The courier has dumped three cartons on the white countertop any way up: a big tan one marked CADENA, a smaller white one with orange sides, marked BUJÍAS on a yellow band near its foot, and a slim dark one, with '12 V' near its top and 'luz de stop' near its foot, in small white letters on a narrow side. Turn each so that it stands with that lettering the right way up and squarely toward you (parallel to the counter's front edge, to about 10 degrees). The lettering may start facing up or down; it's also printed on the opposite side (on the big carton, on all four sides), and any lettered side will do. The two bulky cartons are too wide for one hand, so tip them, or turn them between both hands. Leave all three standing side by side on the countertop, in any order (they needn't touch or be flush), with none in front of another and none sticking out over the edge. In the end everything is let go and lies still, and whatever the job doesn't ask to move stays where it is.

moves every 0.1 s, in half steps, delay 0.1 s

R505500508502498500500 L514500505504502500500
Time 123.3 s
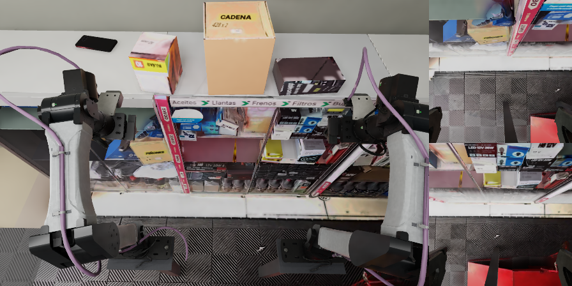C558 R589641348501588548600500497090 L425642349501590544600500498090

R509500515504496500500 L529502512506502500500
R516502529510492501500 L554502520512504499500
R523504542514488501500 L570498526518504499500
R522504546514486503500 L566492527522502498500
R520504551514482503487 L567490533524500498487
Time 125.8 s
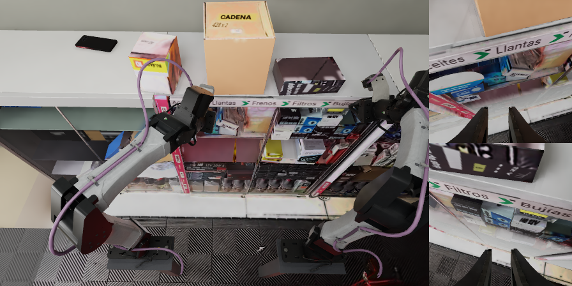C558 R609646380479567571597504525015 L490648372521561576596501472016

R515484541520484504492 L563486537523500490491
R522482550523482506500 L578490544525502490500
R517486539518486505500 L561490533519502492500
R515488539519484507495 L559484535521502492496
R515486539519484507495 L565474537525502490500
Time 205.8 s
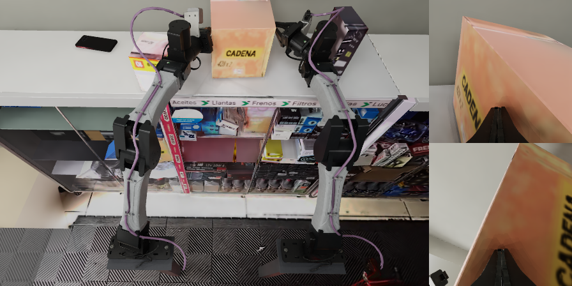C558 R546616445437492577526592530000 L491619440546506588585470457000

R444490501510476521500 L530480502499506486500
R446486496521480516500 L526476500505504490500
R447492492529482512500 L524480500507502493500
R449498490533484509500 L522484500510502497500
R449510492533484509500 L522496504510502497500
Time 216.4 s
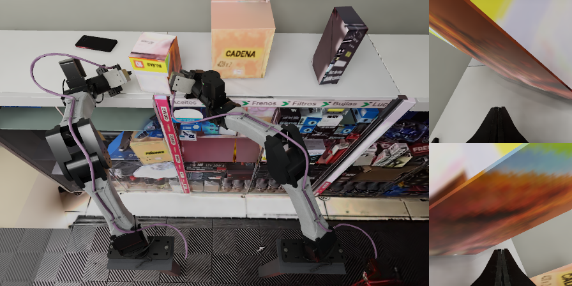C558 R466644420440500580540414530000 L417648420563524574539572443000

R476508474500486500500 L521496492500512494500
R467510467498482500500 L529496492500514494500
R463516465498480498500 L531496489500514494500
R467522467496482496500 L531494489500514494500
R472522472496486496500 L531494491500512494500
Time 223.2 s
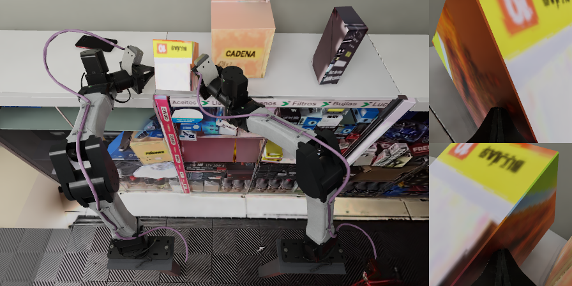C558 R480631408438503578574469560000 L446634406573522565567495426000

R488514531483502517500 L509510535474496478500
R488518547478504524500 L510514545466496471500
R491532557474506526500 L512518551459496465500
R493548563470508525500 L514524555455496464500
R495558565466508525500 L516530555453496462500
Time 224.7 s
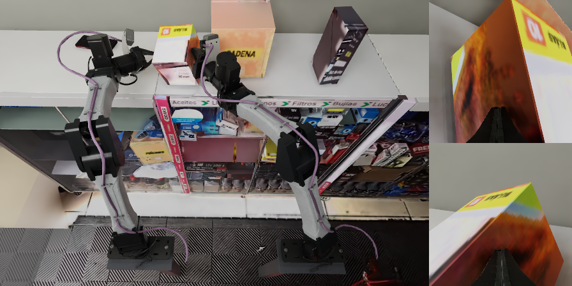C558 R478626426445492583581518555000 L445635426574519564554426459000

R497598538472510496500 L520534524468502476500
R497598534473508494500 L520530518474504482500
R497598532473508492500 L519528516477504484500
R497598532473508492500 L519526516479504486500
R498600530475508490500 L519524513483506489500
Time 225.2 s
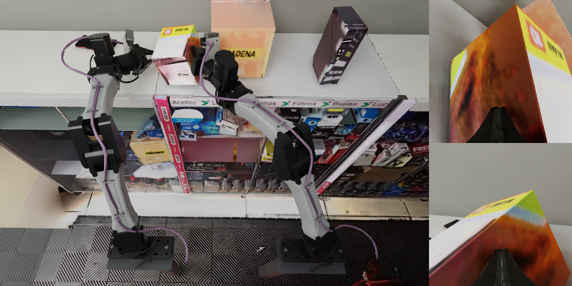C558 R477626428447492585581524553000 L445636429575519564546416472000

R498600526477508488500 L519520511489506493500
R498604524477506486500 L517508509498506496500
R498602524477506486500 L515508509502506498500
R498602524477506486500 L515508509502508498500
R500602524477506486500 L515508509504508500500
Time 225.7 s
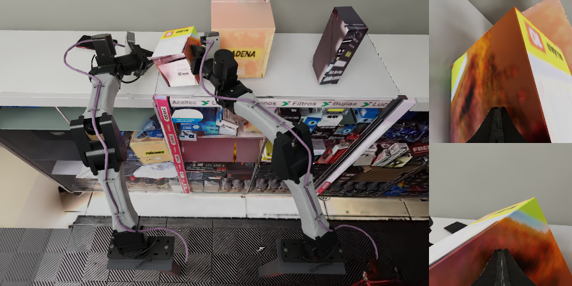C558 R477626429448492585581525552000 L446638429575521563543412478000

R500602520477506486500 L515506507504506500500
R497600518477504484500 L512506505502506500500
R497600516477502484500 L512506505502506500500
R495598514477502484500 L510506505
R495598514477500484500 L510504503
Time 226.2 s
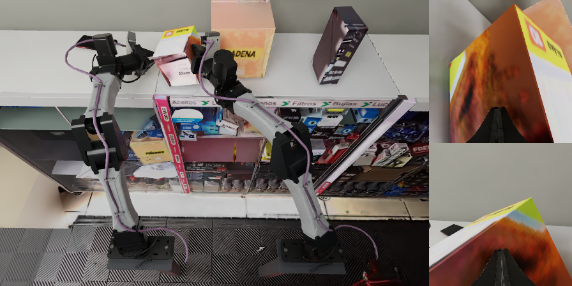C558 R478626430450491586582526550000 L446639430576520562542412477000

R493598513477500484500 L508504503
R493598513477500484500 L508504503
R495596514477500484500 L506504504
R497592514477500484500 L504504504
R501588518477500484500 L500506506
R508582519477500484500 L495506506
R509578517478498482500 L492506505506504504500
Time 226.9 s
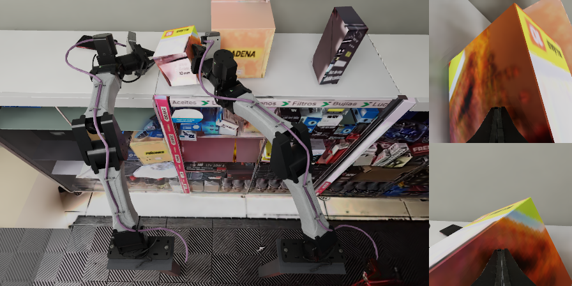C558 R478626431451491587583526550000 L447639430576520561542412477000

R511574513480498482500 L488506501508502505500
R508572505482498479500 L486506497513502511500
R508570497484498477500 L483506491517500513500
R507568491486498475500 L481506487519500514500
R507566487488498473500 L481504484519500516500
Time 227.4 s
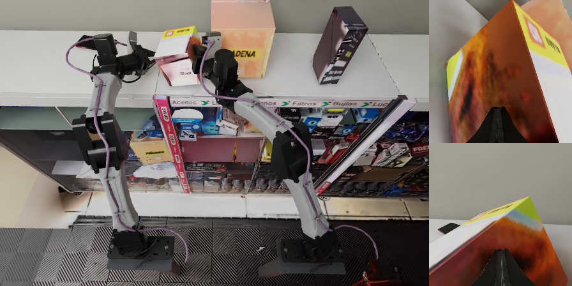C558 R479627431451493587583525550000 L448641429578520559543414473000

R503562488488498475500 L475486488519496516500
R501558484488496475500 L469474488523494516500
R499554482488496477500 L467472487524492518500
R498550480488496477500 L467474487521492516500
R497546482488496479500 L465474489519490514500
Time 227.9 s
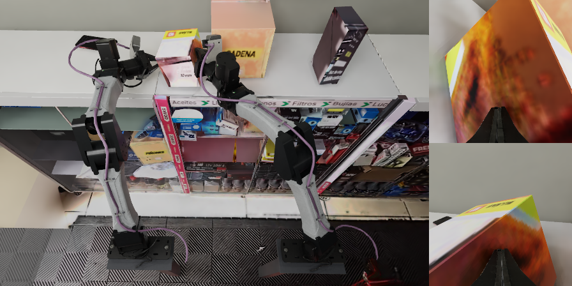C558 R481629429451495587585520549000 L448642428579521558546418467000

R495540482491494483500 L465476493517490511500
R493536485489494485500 L466476497513490509500
R493532485489494487500 L466478499513490509500
R493530485491494487500 L468478501511490509500
R493528485491494487500 L468478501511490507500
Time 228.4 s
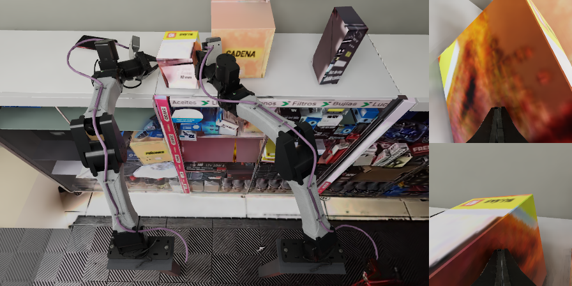C558 R481632429451497587586518549000 L448642426578521558548420464000

R493524485491494489500 L470478500509490507500
R493514485493494491500 L474480500506490505500
R497500488498496494500 L484486501506494504500
R501498490498498494500 L488496503
R503498492 L490506505
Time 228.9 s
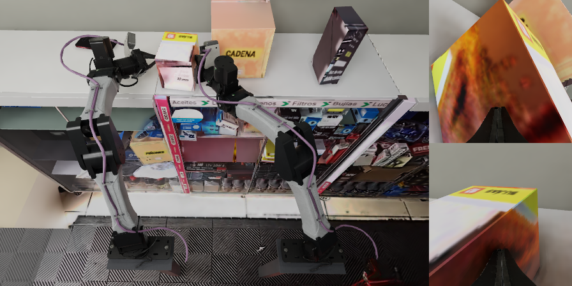C558 R479635428449502586585516550000 L445638426576520561552424461000

R504496494 L493510507
R504492498 L495510506
R504488500 L496510506
R504488502 L496510504
R506488502 L496510504
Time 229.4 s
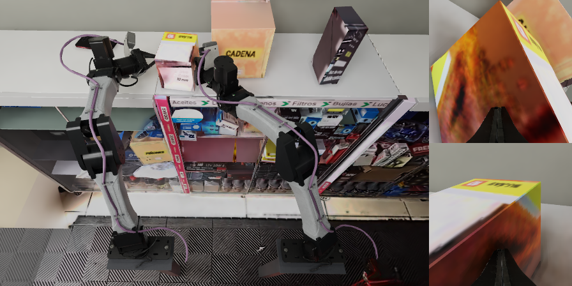C558 R479637427448505585585515551000 L445638426576520562552424461000

R506486504 L496510504
R506486504 L496510504
R506486504 L496510504
R506486504 L496510504
R506488504 L496508504
R504488504 L498508502
R504488504 L498508502
R506488504 L498508502
R504488502 L498508502
R504488502 L498508502
R512490499 L492506501
R518494495 L484504497
R525500490506498496500 L475504492504502504500
R531506487509496489500 L469502488511504509500
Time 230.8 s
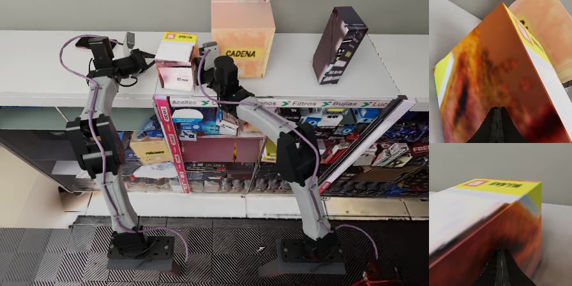C558 R479636426447505585584515552000 L444638426575520563553424461000

R532510495518496478500 L477504486519508516500
R528514504528494470500 L491508485526514522500
R527516510533494463500 L503512484530516526500
R529520514537494459500 L507512483532518529500
R527518512537494459500 L505512484535518531500
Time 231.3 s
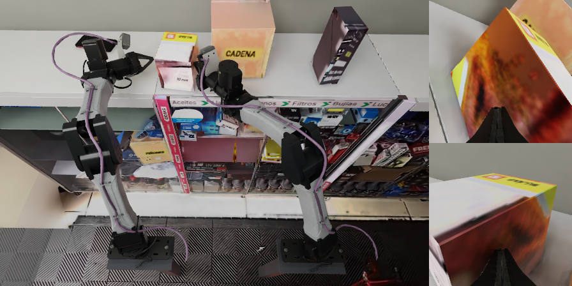C558 R479637421440504580580497560000 L439640426574521563559436452000

R525516510539492457500 L503506484537518531500
R523516510539492457500 L503508484537518531500
R525516510539492457500 L503512484537518531500
R525520510539492457500 L503512482537518531500
R525524510539492457500 L503510482537518531500
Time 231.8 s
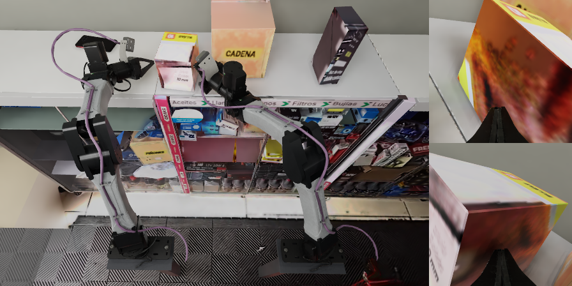C558 R479638420433502574569464563000 L439642425575522562565459436000

R525526510539492457500 L501508482537518531500
R525528510537492457500 L501506482537518531500
R523530512536492455500 L503508482537518531500
R523532512536492455500 L505510482537518531500
R523536512534492455500 L505510482535518531500
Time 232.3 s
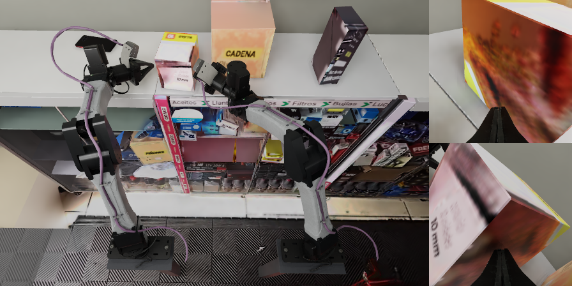C558 R479639419427501568551435556000 L438645424575524561565487425000

R523540512532494453500 L503506482537518531500
R523542514532494453500 L502504480537518531500
R523542514532494453500 L502506480537518531500
R523538514532492453500 L502506480535518531500
R523536516532492453500 L502502480537518531500
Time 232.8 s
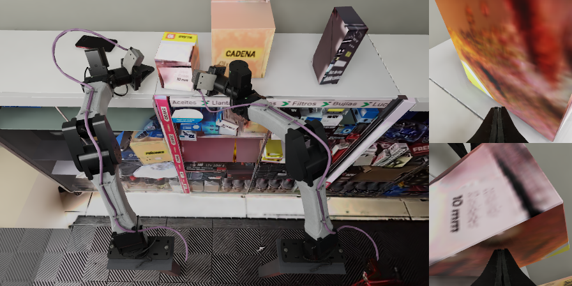C558 R478642417421506561524412540000 L438648424575527561558519420000

R523534516532492453500 L502502480536518529500
R523536516532492453500 L502504480536518529500
R523544516531494455500 L502500480534518529500
R524546518529494456500 L502496480534516529500
R524546520521498462500 L504494480528514522500
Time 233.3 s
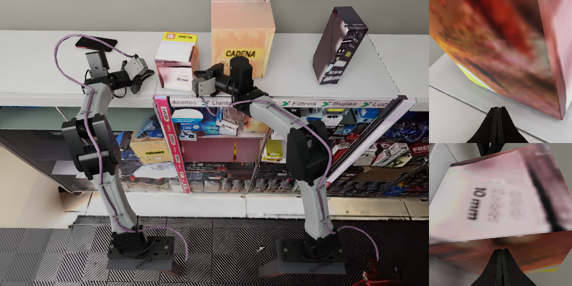C558 R478643416418512556501402521000 L437650423575528560546543422000

R524540522516500471500 L503492482521512516500
R524540522506502479500 L503486484515508511500
R526542524501504486500 L503480484510506505500
R524538524497506490500 L503480484506506502500
R524536526495508492500 L503480486504504502500
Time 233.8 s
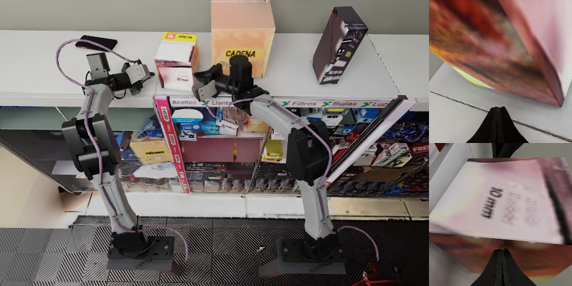C558 R478644415417516554488401510000 L437652423575529560539554425000

R524534526494508495500 L503478486
R524534526494508495500 L505478486
R522534524494508495500 L505476488
R511532517494506496500 L505478490
R503530510494504496500 L504488494
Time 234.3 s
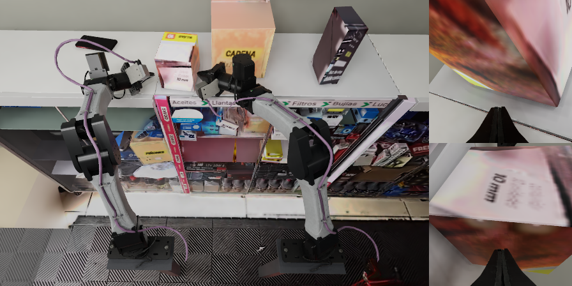C558 R481645417419517556486401510000 L438650421575529559537555426000

R498524504
R498512502 L500506500
L500506502
R498496498 L498506502
R498496498 L498506502
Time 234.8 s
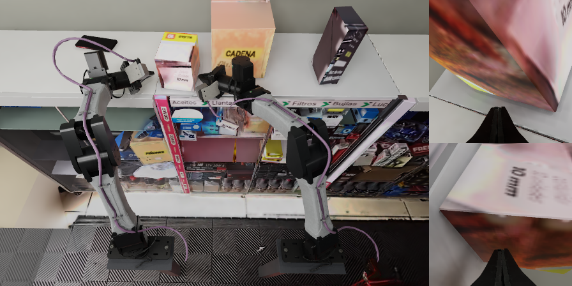C558 R481648418420520556485402513000 L438649421576528559537556426000

R498496500 L498506502
L500506502
R500496500 L500506502
L500506502
L500506502
L500504502
L500504502
L500504502
L500504502
L500504502
L500504502
R496498500 L504504502
R494498500 L508504503
R486498501 L518504503498502498500
R480498500 L526504504
R478502498 L526504504
R476508496 L530502504
R480508498498500500500 L528498502498500498500
R482508497 L524494502
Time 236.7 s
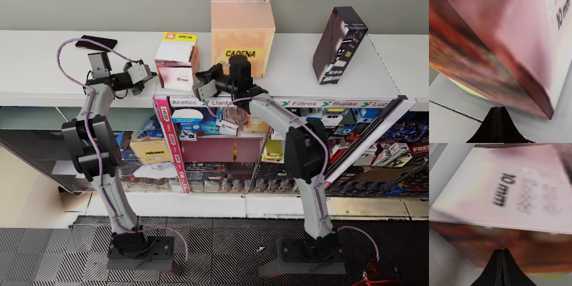C558 R479647418420518557486402511000 L441650420577528557536554424000

R484508497 L520490502500500500500
R482506497 L520486502
R482504497 L520484502
R484506497 L516484503
R484506495 L516484501
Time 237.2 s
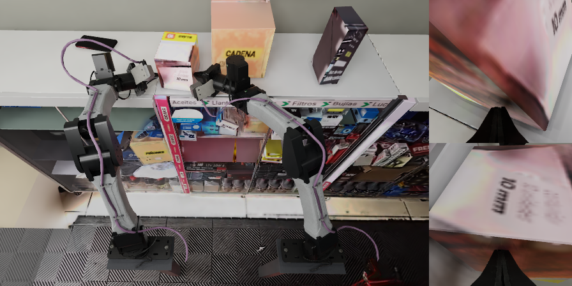C558 R477647419420518558486402511000 L443651421577528557537553424000

R485506493 L516484501
R485506493 L516484501
R485506493 L516484499
R485506493 L516484499
R487506493 L516484499
